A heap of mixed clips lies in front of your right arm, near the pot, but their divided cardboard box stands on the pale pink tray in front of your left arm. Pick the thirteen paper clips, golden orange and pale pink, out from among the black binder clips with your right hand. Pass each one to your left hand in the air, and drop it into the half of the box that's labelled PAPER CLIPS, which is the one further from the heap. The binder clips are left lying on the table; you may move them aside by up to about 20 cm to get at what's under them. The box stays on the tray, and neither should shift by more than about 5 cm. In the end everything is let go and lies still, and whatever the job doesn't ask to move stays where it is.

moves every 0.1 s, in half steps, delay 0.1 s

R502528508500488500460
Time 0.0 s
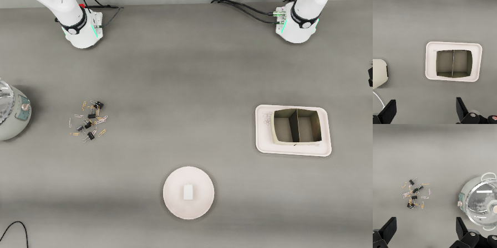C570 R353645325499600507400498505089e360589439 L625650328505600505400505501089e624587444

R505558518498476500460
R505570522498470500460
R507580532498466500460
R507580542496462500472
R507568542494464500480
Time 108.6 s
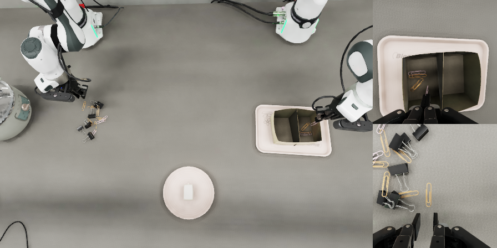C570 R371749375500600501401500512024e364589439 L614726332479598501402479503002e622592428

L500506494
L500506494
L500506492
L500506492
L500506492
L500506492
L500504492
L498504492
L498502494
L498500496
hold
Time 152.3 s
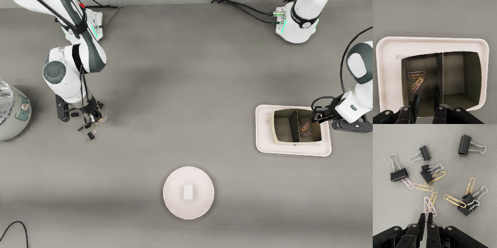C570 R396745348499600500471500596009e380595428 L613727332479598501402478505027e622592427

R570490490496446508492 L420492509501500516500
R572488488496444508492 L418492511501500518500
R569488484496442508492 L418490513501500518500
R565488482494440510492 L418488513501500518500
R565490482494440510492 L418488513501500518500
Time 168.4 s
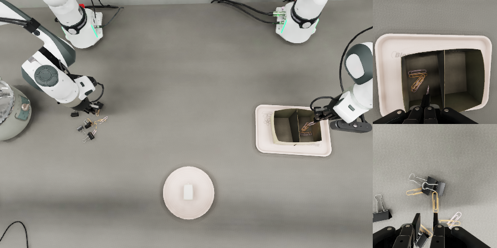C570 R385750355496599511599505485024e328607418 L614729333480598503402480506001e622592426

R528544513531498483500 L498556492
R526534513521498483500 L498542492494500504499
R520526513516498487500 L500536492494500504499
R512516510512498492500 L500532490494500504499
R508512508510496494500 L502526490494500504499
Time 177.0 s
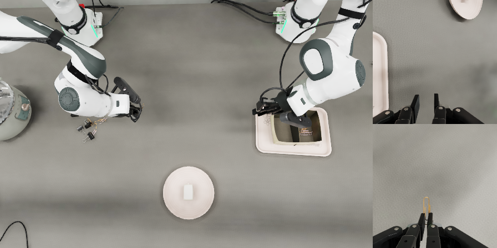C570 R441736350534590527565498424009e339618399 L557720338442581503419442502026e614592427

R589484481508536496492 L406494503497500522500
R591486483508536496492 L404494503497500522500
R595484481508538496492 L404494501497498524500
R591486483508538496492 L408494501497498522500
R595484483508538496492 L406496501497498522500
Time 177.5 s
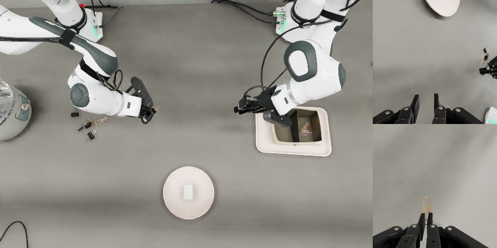C570 R459733347544587521545498411009e346619397 L537718340431573503427431501026e611594424

R595484483508538494492 L406496501497498522500
R591484483506536494492 L410496501497498522500
R593486483506536494492 L408500499497498520500
R593488483506536496492 L408504499497496520500
R589488483506534496492 L412506497497496518500
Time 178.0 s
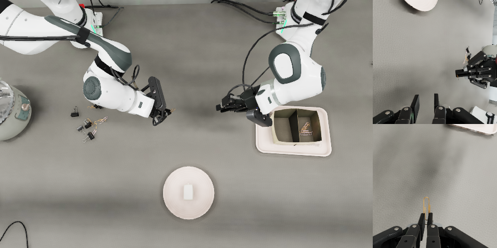C570 R475730344552585512525498403009e355619395 L520716342423563503437423501026e607597421

R568490488506526498492 L436508496496496512500
R558492488504522498492 L450518494496496508500
R550492488504520498492 L460522489496496504500
R546492488502520498492 L464524489494496502500
R544492491504518498492 L468524489494494502500
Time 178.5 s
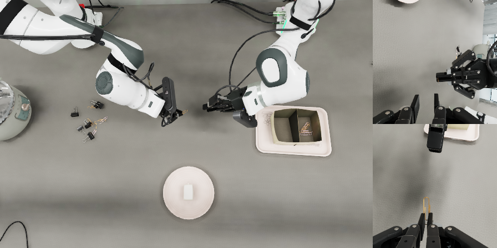C570 R485729342556583506512499401009e362620394 L509717343419558504442419500026e604600417

R540492495504516500492 L472522489494494502500
R536492495504514500492 L476520491494494502500
R532492495502512500492 L480518491494494500500
R530492495502512500492 L480518491494494500500
R530494497502512500492 L480516491494494500500
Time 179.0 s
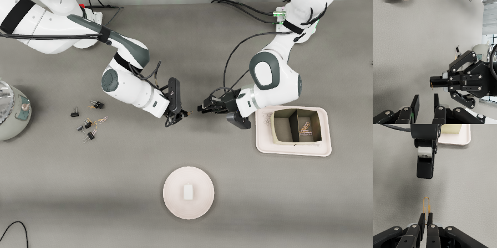C570 R491729341558582501503499400009e367621394 L504720343418557504443418500026e601602414

R526494497502510502492 L482516493494494500500
R522494499502508502492 L488512492496494500500
R516492499502506502492 L494510492496494500500
R512492500 L498508490496494500500
R510492500 L500506492496494500500
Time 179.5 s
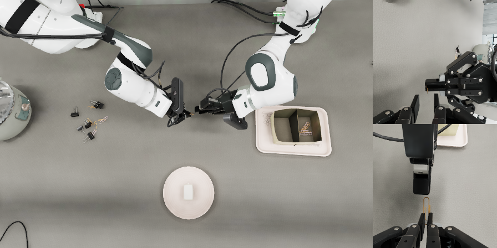C570 R493729340558581500500499400009e369621394 L501721343418557504443418500026e600603413

R510492500 L500506492496494500500
R508494502 L500506494496496500500
R506496502 L500504498
hold
R496498500
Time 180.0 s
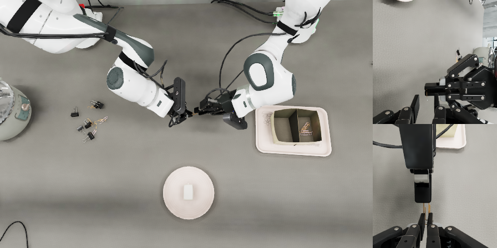C570 R495728340558581499498500400009e370621394 L501722342418557501443418501026e600604413

R494498500 L504498498
R492498500 L504498498
R494500502
R496500504
R498502504
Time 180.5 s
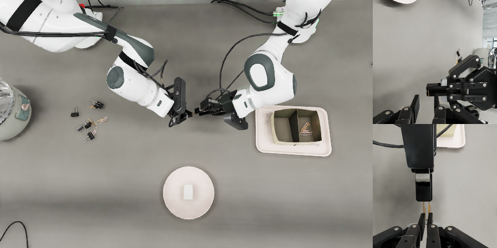C570 R495728340558582499498500400009e371620394 L501722342418557501443418501026e600604413

R498502504
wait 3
L494504502
L486506502
L482508503
L478510499
L480508495
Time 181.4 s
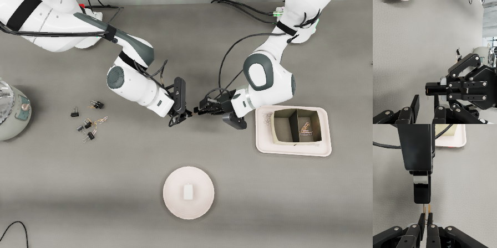C570 R495728340557582499498500400009e371620394 L500723343418557502443418501026e600604412

L482508493
L486506490498498500474
L488506492498498498474
L490504492498498498475
L492504492498498498490
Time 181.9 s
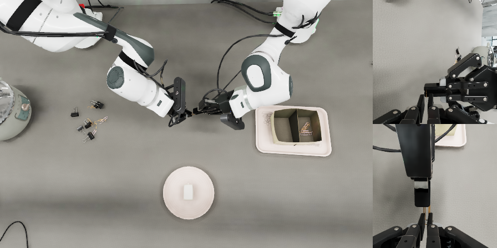C570 R494728340557582499498500400009e370620394 L499723343418556502444417501011e599605411

L492502492
L492502492
L492502492
L494502494
R504496502 L496502496
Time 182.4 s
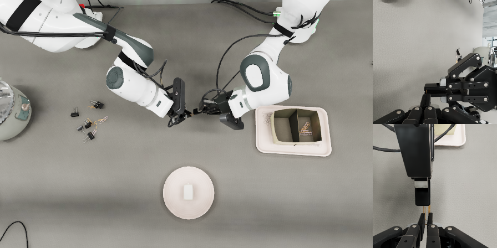C570 R494728340557582499498501400009e370620394 L498724343418557502443418501003e599605411

R506496502 L498500496
R508496502
R508496502500498498515
R508496504500498498515
R502500504500498500515 L506494498
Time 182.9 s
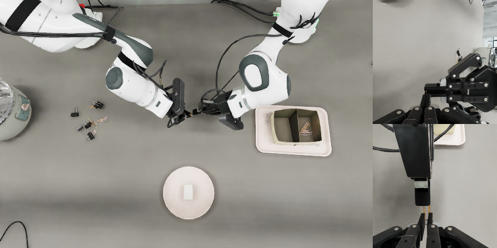C570 R494728340557582499498501400013e370620394 L498724342418557501443418501002e598605411

R494508502500498500506 L514490500
R456518501500500506500 L546492500500502494499
R426524508500498510500 L574494500500502490499
R398528515500498514500 L600494499501502484499
R381530526501496518500 L620492500501502480499
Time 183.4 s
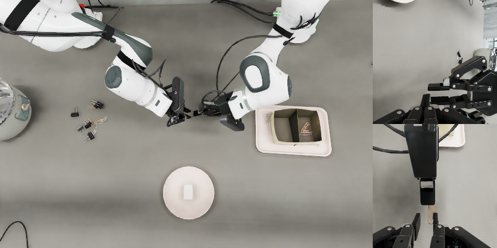C570 R492728340557582499498500400024e369619395 L500724340419558500442419502002e598605411

R373526526501496520500 L626488512503502480499
R375520524499494520500 L621484526505504480499
R377518522499494520500 L619484534505504480499
R379518522499494520500 L619484538507504480499
R381518520499494520500 L619484538507504480499
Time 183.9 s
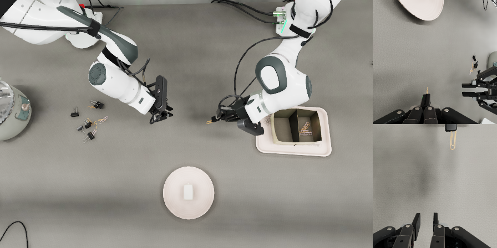C570 R475732345551586501499501400024e361613399 L516726335425566498433425503002e602602413

R381518520499494520500 L619486538507504480499
R383516520497496520500 L619486538507504482499
R383514518497496520500 L617486538507504482499
R383514518497494520500 L615488538509504482499
R383514518497494522500 L615488538509504482499
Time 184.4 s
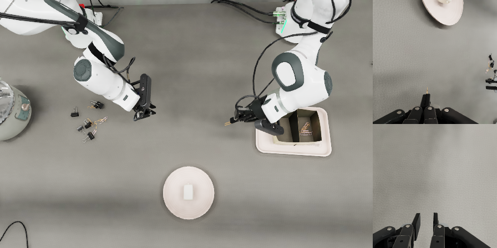C570 R455735349542591501501501400024e355607406 L535726333434575498425435504002e607598417

R383512518497494520500 L613486540509504482499
R382512516497494520500 L615488540509502482499
R382512516497494520500 L613488542507502480499
R384512516497494520500 L613488542507502480499
R384510516497494520500 L613488542507502480499
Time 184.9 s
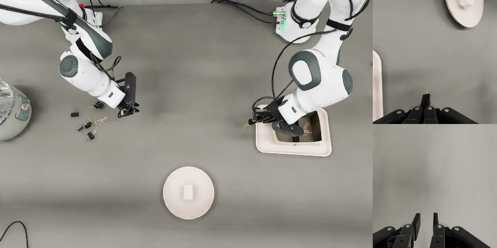C570 R437738353533594502502501400024e351601414 L553727331443582498418444505002e611596420

R386510516497494522500 L613488542509502482499
R386508514497494522500 L611488542509502482499
R386508514497494522500 L611488542509502482499
R384508514497494520500 L611490542507502482499
R384508514497494520500 L609490542507502482499
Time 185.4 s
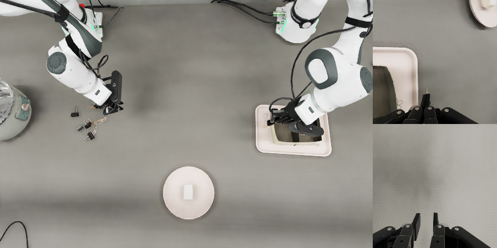C570 R418741357524597502504502400024e350597421 L571727330453588498412453506002e614595422

R384508512497494520500 L610490544507500480499
R386508512497494520500 L610490544509500480499
R388506512497494520500 L608488544509500480499
R390506512497494520500 L607488542507500482499
R390506512497494522500 L605490543507500482499
